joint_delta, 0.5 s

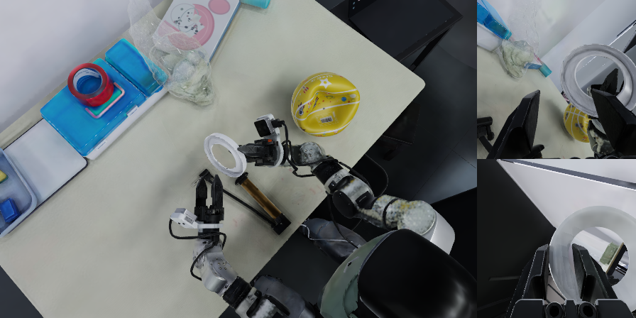R joints -46 -5 -23 42 55 49 66, 370 -38 230, 47 64 61, 55 33 -77, 24. L joints -33 9 11 25 -44 32 -44, 387 42 154, 67 -72 15, -54 -34 77, 54. Camera 189 139 977, 21 -21 -95, -72 -70 -1

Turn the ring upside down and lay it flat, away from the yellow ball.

R501501503496501506500476 L452477491553511476501499
